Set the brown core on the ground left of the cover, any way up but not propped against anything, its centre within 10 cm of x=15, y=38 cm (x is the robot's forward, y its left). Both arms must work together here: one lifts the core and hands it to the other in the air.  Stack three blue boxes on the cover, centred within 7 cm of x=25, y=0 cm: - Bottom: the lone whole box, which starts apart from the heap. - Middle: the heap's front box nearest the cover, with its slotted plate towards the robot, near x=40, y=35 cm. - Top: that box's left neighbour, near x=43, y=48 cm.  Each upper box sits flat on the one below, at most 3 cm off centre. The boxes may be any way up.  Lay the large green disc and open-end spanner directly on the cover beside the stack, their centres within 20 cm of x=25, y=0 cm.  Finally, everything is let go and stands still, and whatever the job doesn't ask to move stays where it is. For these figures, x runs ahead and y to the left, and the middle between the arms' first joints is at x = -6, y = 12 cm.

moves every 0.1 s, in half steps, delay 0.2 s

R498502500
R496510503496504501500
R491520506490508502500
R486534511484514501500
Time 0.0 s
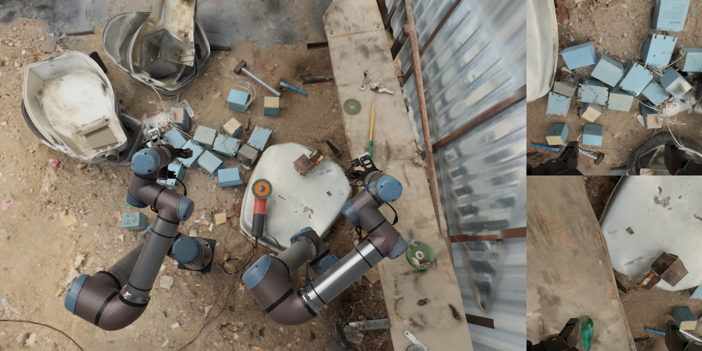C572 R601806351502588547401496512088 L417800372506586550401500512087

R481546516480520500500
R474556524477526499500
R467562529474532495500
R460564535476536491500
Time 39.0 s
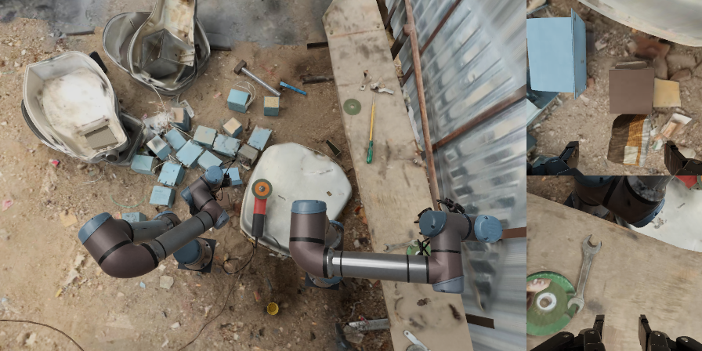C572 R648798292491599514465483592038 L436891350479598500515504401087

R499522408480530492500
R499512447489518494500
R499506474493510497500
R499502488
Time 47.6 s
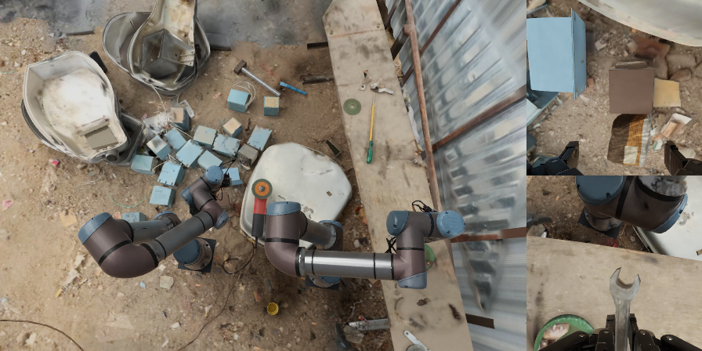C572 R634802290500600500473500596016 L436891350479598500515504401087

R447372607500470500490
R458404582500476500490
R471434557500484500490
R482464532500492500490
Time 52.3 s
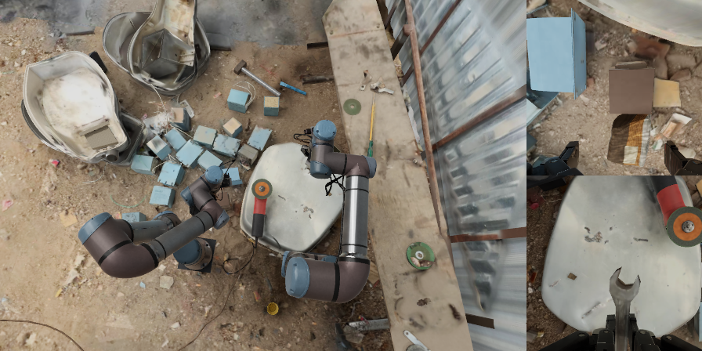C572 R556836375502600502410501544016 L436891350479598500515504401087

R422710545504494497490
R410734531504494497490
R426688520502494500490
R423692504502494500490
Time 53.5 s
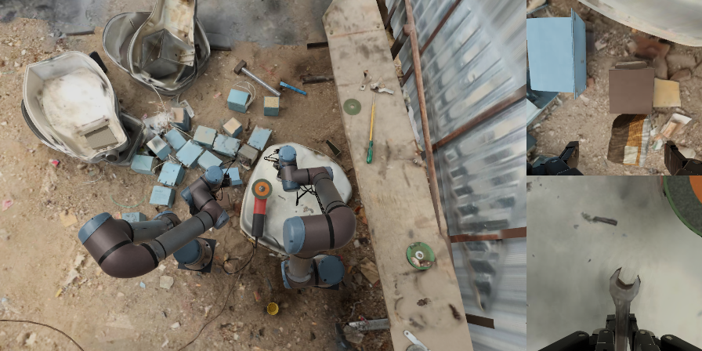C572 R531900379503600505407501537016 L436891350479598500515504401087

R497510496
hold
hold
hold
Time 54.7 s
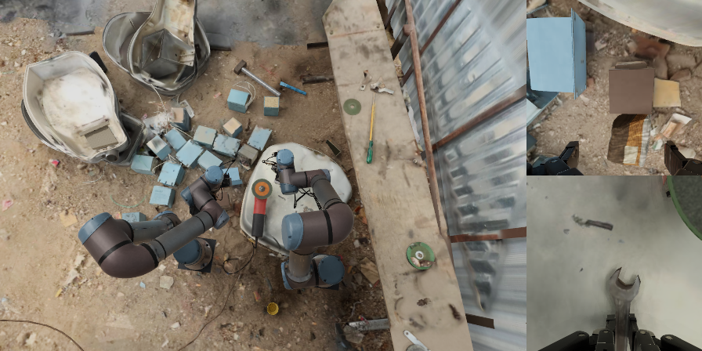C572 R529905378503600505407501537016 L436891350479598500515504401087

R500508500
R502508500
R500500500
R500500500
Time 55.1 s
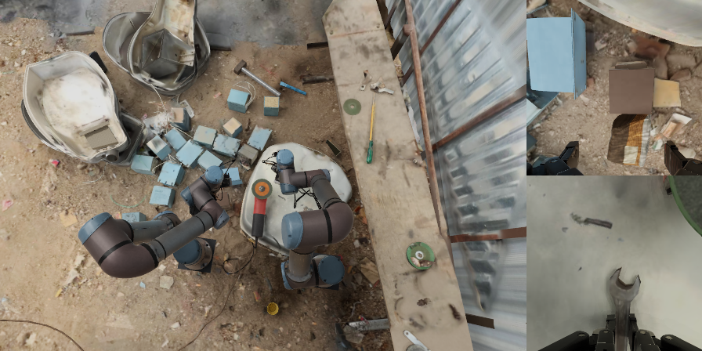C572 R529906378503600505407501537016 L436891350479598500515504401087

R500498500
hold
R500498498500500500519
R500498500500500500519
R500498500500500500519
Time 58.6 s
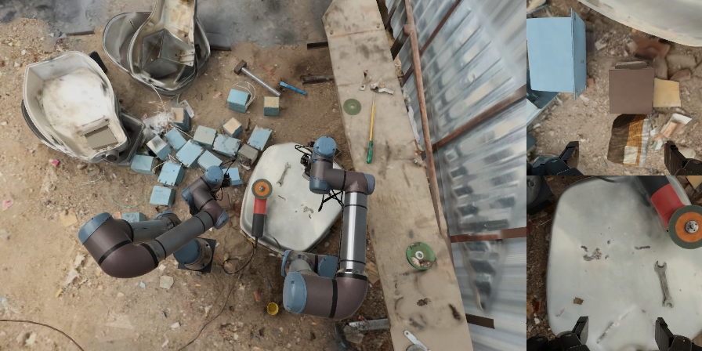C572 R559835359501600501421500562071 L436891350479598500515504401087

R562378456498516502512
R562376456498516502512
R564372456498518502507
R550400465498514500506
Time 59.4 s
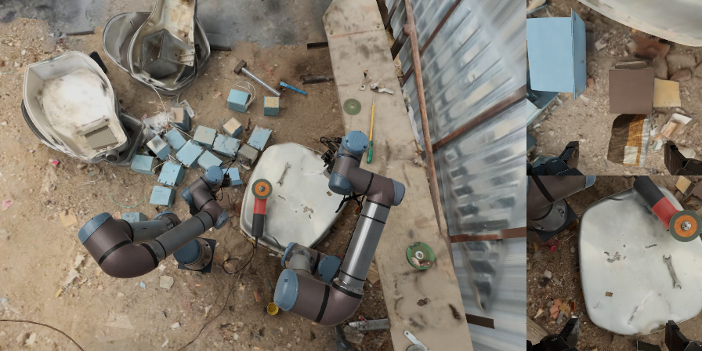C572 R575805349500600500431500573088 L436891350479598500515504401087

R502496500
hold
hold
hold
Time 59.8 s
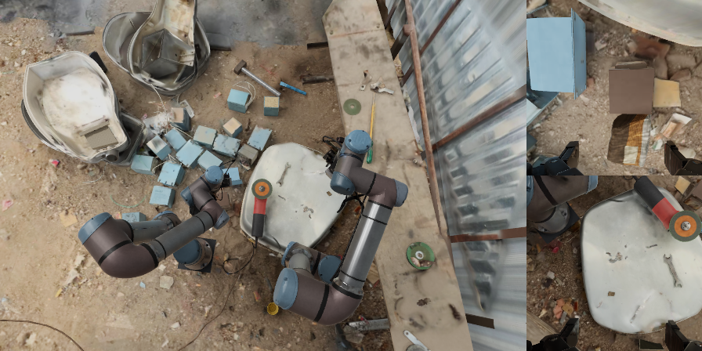C572 R575803348500600500432500573088 L436891350479598500515504401087

hold
R506504499
R520506500
R544510497
R574514495500498502500
R608518488
R636522477
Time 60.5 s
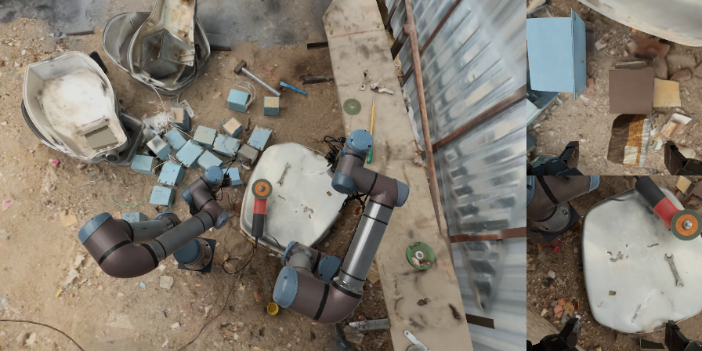C572 R579804348500600499432501573088 L436891350479598500515504401087

R664528465499498504500
R685532449
R700536429499496506500
R709540407501496506500
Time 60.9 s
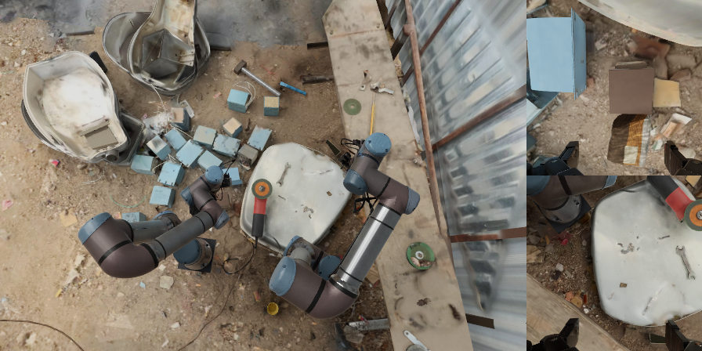C572 R596807346499600499431500573088 L436891350479598500515504401087

R713542384501496506500
R712544359503496505500
R703544339503496505500
R650534368503496505500
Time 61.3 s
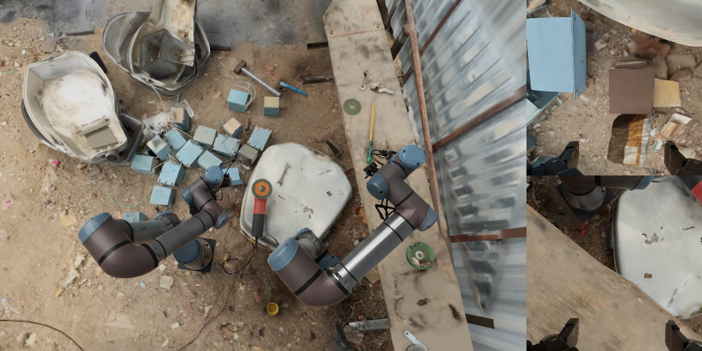C572 R618811336496600499430498572088 L436891350479598500515504401087

R637534357505496505500
R626534343505496505500
R622538323507498503500
R614540306507498503500
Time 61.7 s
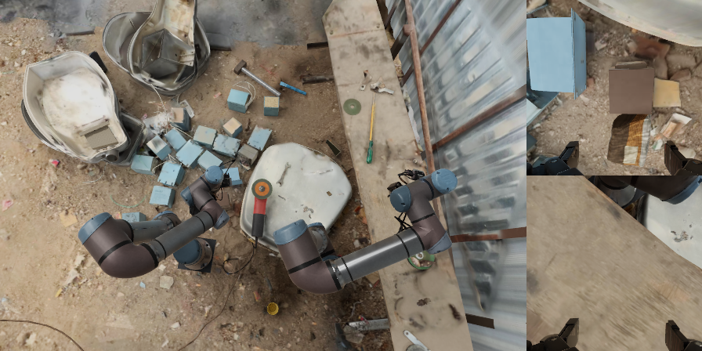C572 R639815319494600500429496570088 L436891350479598500515504401087

R599540299509498502500
R579538303509498502500
R559534316508496500500
R543530334508498500500
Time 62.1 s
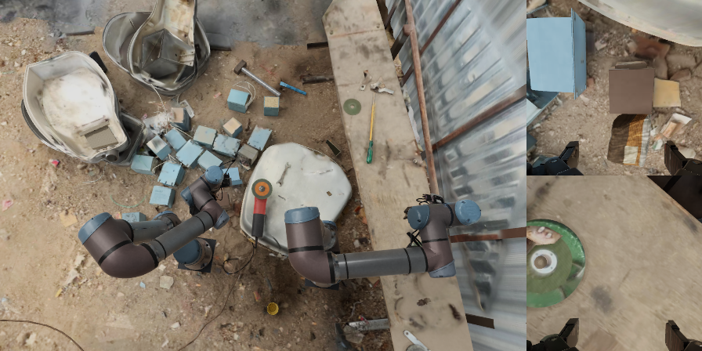C572 R654820297493600503428493569088 L436891350479598500515504401087

R529526355506498499500
R518522384
R511516416
R505510446
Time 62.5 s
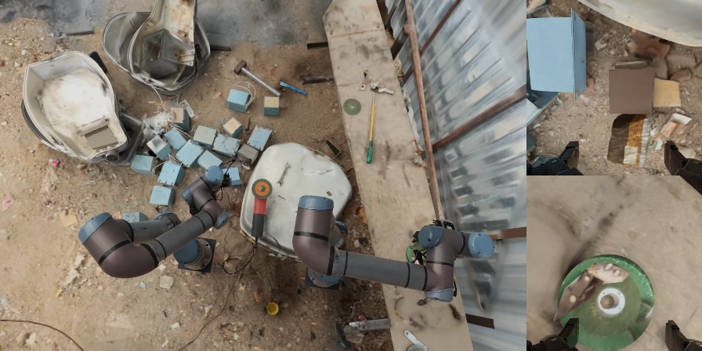C572 R660824276492600506428490568088 L436891350479598500515504401087

R502506469
R501502484
R498502492
hold
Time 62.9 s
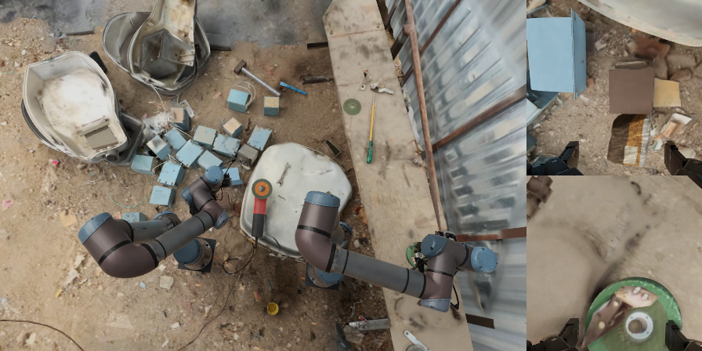C572 R661825268492599507428490568088 L436891350479598500515504401087

hold
hold
hold
hold
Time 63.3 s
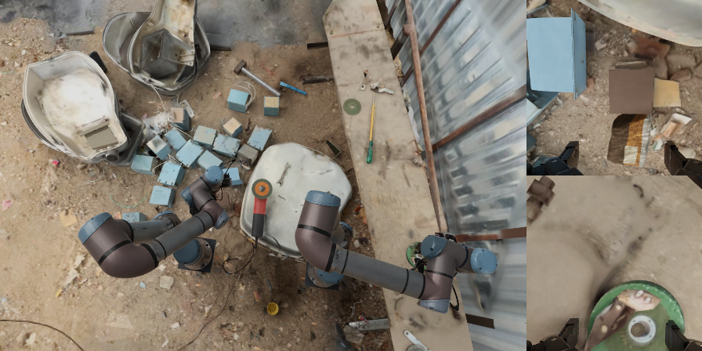C572 R661825268493600507428490568088 L436891350479598500515504401087

hold
R500502502
R500504502
R500506500
R500506500
R500508498
R500508498
R500508498
R500506498
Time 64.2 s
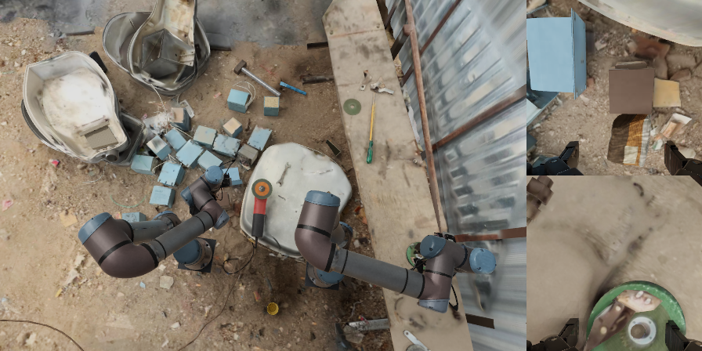C572 R661826268493600507428490568088 L436891350479598500515504401087

R500506498
R500506498
R500508498
R500508498
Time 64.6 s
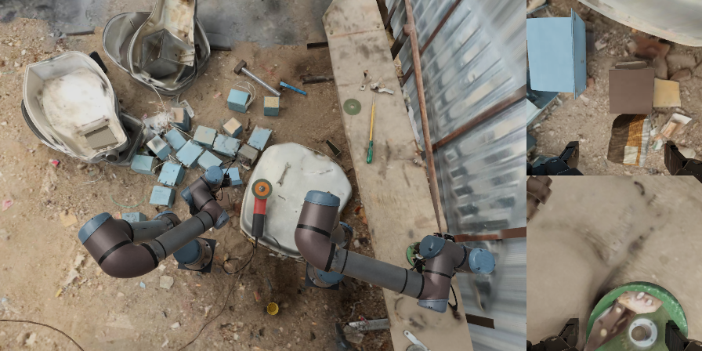C572 R661827268493600507428490568088 L436891350479598500515504401087

R500506498
R500504498
hold
hold
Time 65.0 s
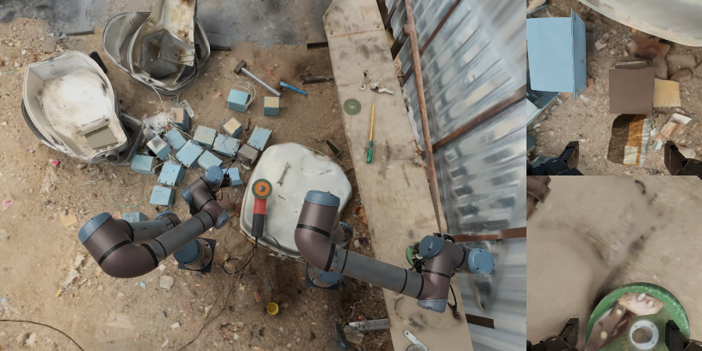C572 R661828267493600507428490568088 L436891350479598500515504401087

hold
hold
R502500500
R502502500
hold
hold
hold
hold
R500502502
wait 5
R496500503
R493496506
R486496511
R479496517
R474498524
R469498529
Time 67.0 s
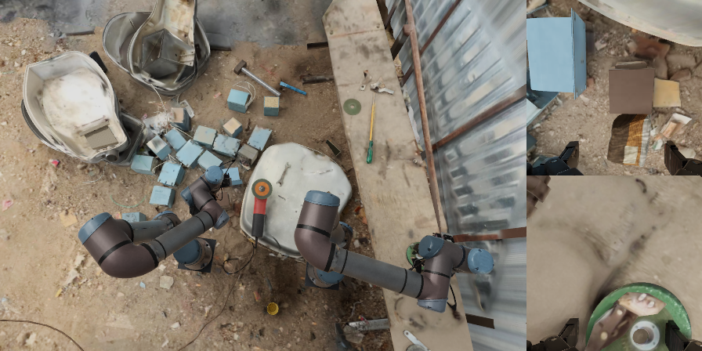C572 R661828268493600506428490568088 L436891350479598500515504401087

R466498532
R464498532
R464498534
R464498534
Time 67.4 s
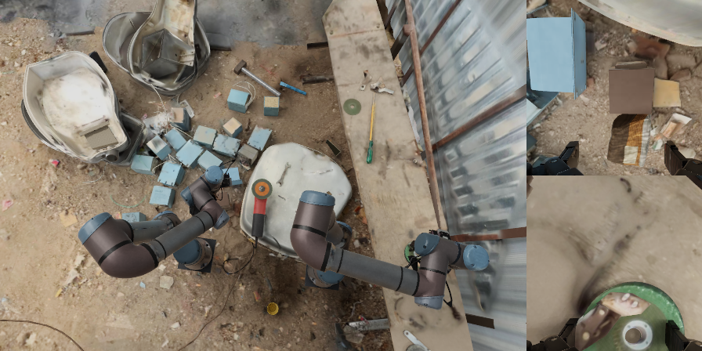C572 R657828271493600506428490568088 L436891350479598500515504401087

R462498535
R462498535
R471498527
R471498527
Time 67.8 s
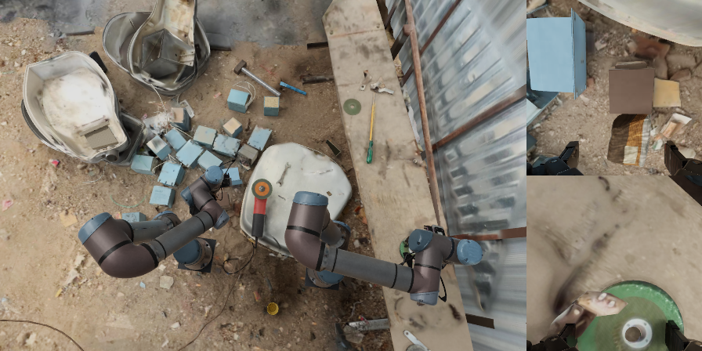C572 R653828275493600506428490568088 L436891350479598500515504401087

R469498527
R467498529
R464498532
R473498526
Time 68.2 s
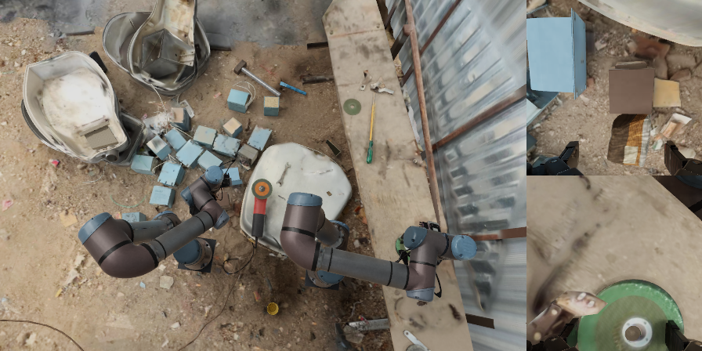C572 R650828278493600506428490568088 L436891350479598500515504401087

R471498527
R471498529
R467498529
R464498532
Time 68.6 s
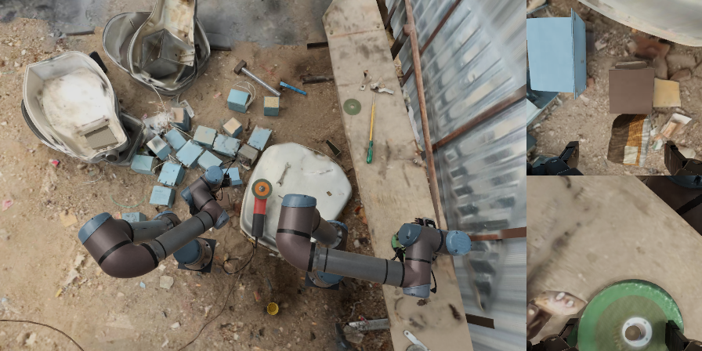C572 R646828281493600506428490568088 L436891350479598500515504401087

R471500527
R471500527
R471500527
R467498529
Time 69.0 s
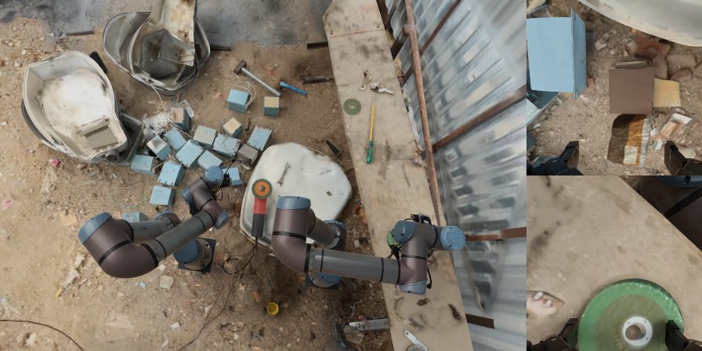C572 R642828285493600506428490568088 L436891350479598500515504401087

R464498532
R471498527
R471498527
R471498527
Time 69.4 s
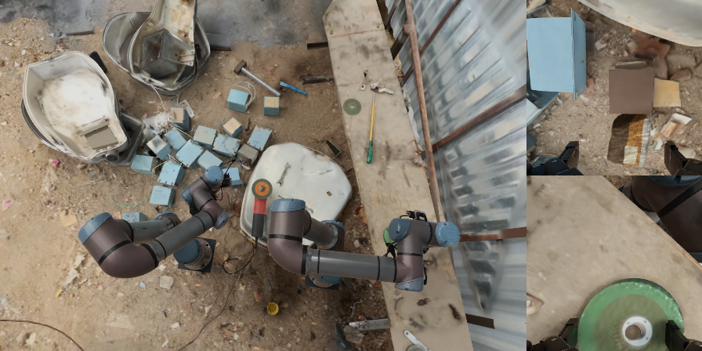C572 R639828288493600506428490568088 L436891350479598500515504401087

R467498529
R466498532
R471498527
R472500524
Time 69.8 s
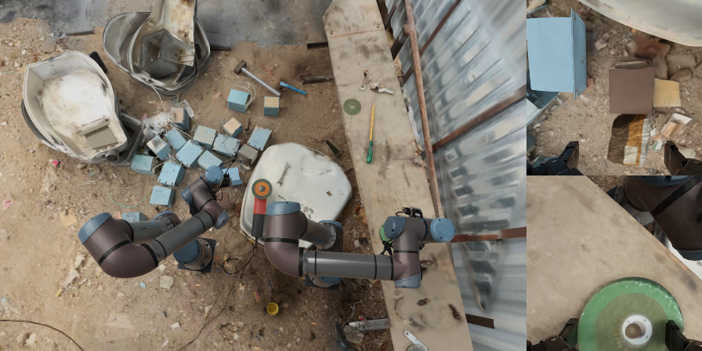C572 R636828291493600506428490568088 L436891350479598500515504401087

R474500524
R474500524
R474498522
R476498521
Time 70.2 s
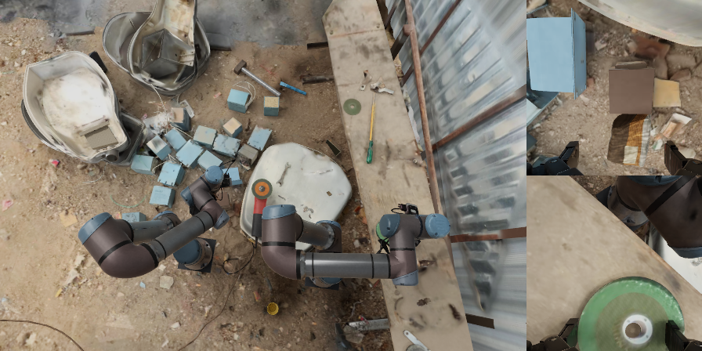C572 R632828295493600506428490568088 L436891350479598500515504401087

R477498519
R481498516
R483498516
R482500514
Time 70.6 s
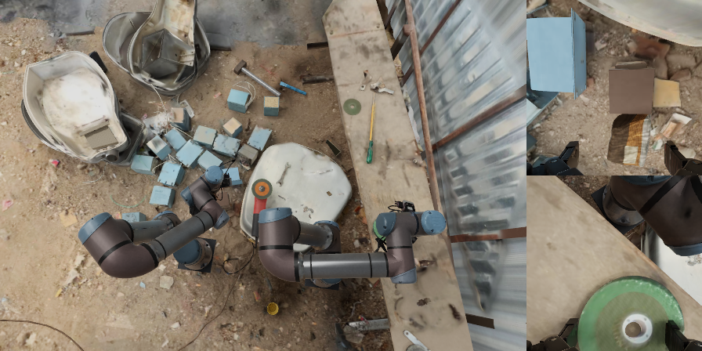C572 R629828297493600506428490568088 L436891350479598500515504401087

R484500513
R484500513
R486498511
R488498511
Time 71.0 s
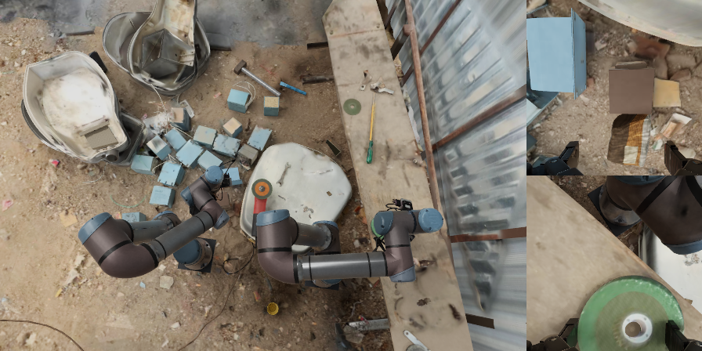C572 R628828299493600506428490568088 L436891350479598500515504401087

R488498509
R489498508
R489500508
R491500508
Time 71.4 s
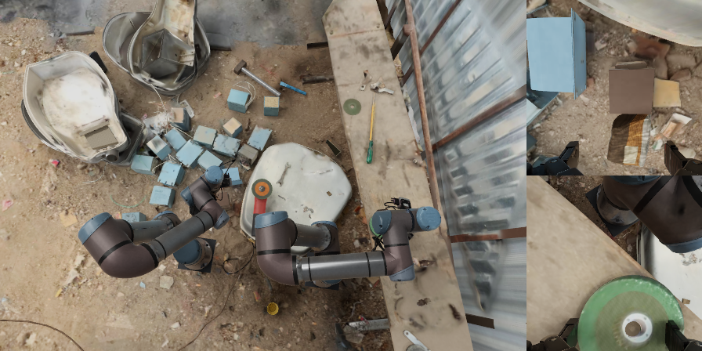C572 R626828300493600506428490568088 L436891350479598500515504401087

R491500508
R491498506
R491498506
R491498506
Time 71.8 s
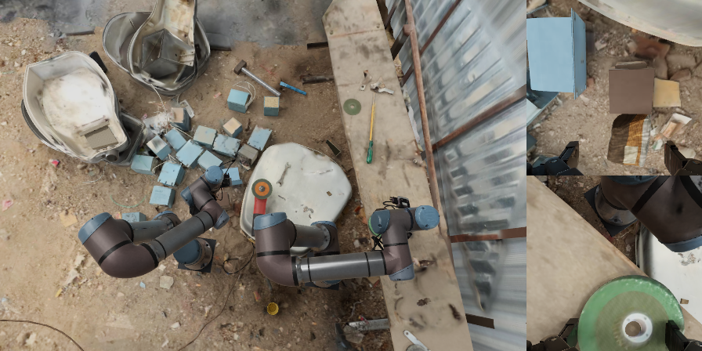C572 R626828301493600506428490568088 L436891350479598500515504401087

R491498506
R493500506
R493500506
R493500506
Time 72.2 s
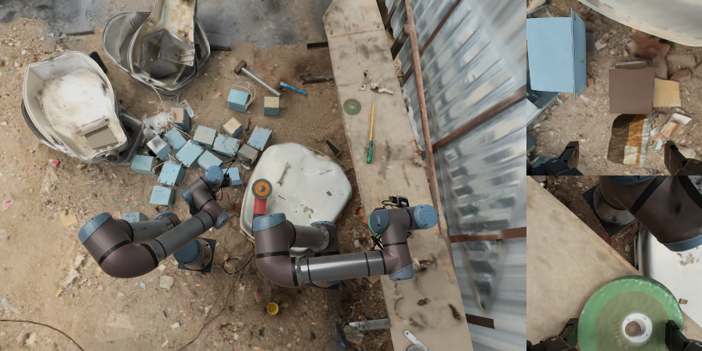C572 R625828301493600506428490568088 L436891350479598500515504401087

R493500506
R495498505
R496498503
hold
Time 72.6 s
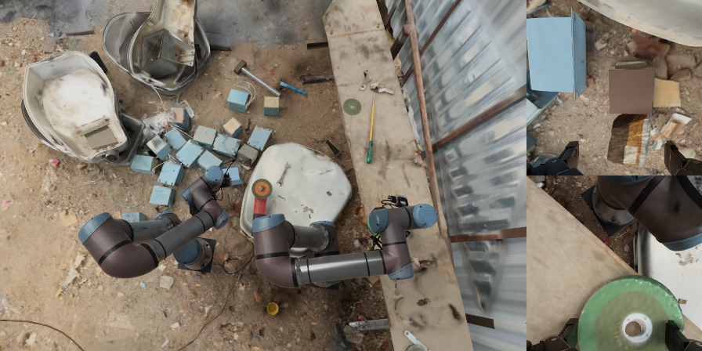C572 R624828302493600506428490568088 L436891350479598500515504401087

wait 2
R489498508
R482498514
R478498521
R476498521
R476500521
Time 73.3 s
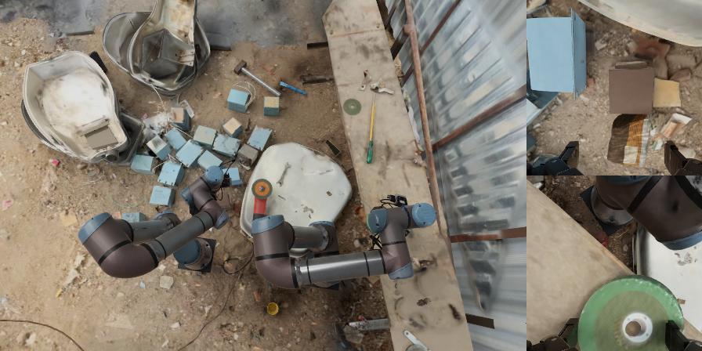C572 R623828303493600506428490568088 L436891350479598500515504401087

R476500521
R477500519
R479498519
R481498516
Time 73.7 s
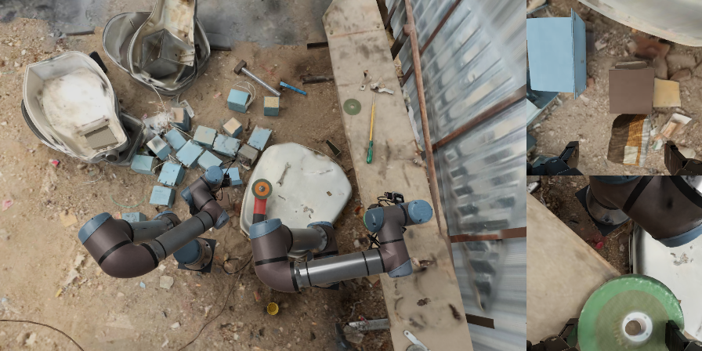C572 R620828305493600506428490568088 L436891350479598500515504401087

R483498516
R486498513
R488498511
R488500511
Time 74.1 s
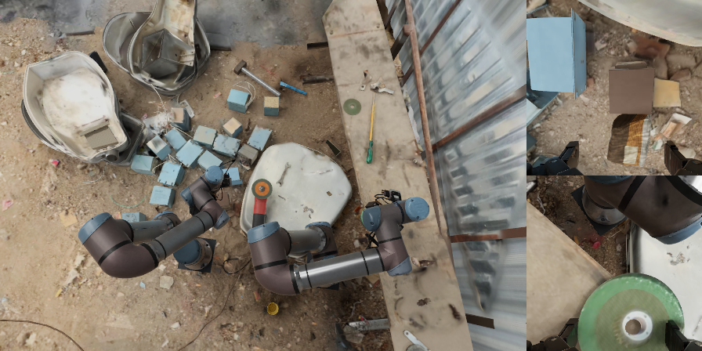C572 R618828307493600506428490568088 L436891350479598500515504401087

R489500508
R489500508
R489498508
R491498508
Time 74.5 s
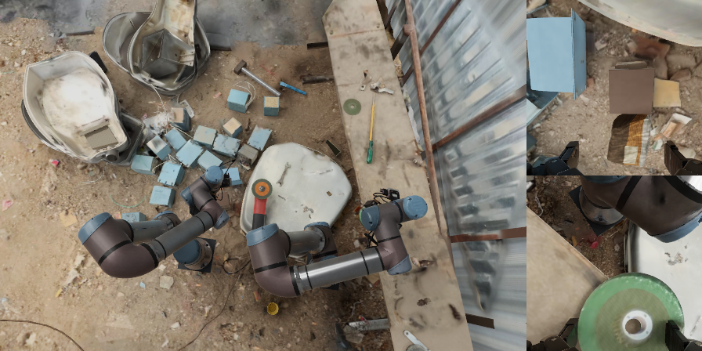C572 R617828309493600506428490568088 L436891350479598500515504401087

R491498508
R491498506
R491498506
R493500506
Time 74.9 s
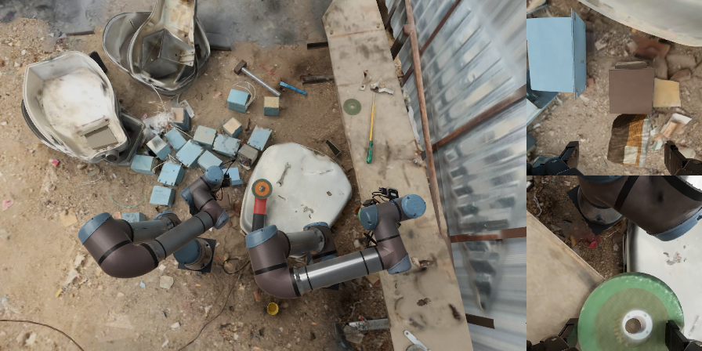C572 R616828310493600506428490568088 L436891350479598500515504401087

R493500506
R493500506
R493498506
R491498506
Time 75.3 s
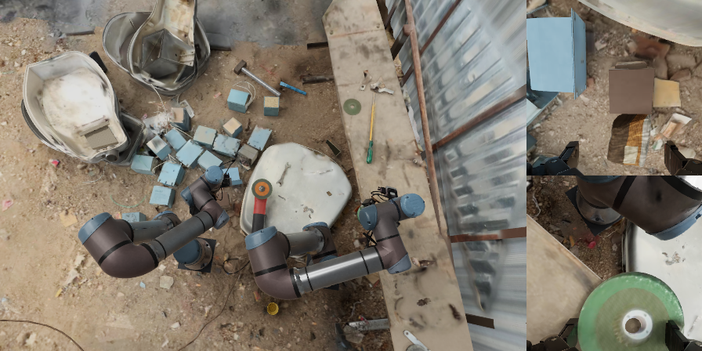C572 R615828310493600506428490568088 L436891350479598500515504401087

R491498506
R493498506
R495500503
R496500503
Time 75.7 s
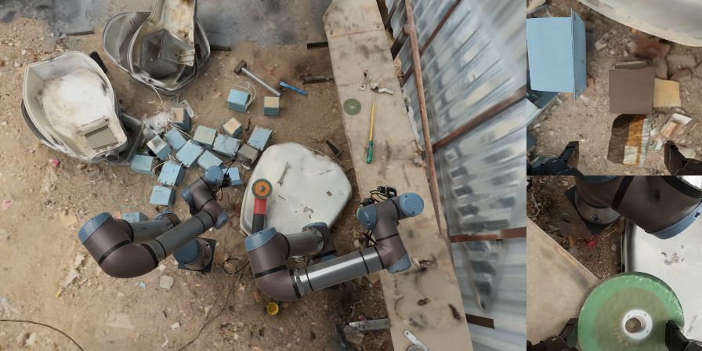C572 R615828311493600506428490568088 L436891350479598500515504401087

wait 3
R500482498
R502464498
R482434500496500493491
R464406504491500486491
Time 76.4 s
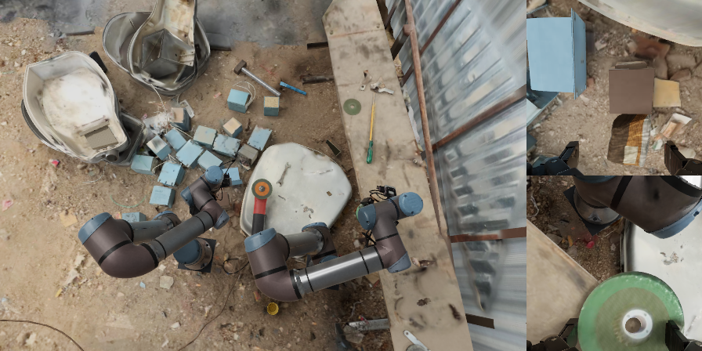C572 R614827311493600506428490568088 L436891350479598500515504401087

R440386508483500477480
R422372510480500472481
R413364512477500468478
R407360514477500466479
